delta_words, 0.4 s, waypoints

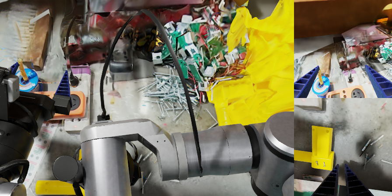R -78 780 104, -9 99 14, 99 7 14, 16. L -219 643 304, 16 26 95, 99 2 -17, 103. Camera 835, 0 94 35, 100 0 0

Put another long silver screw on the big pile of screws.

R right 68 down 19 away 9 tipaway 7 cw 5 tipright 3 close 4
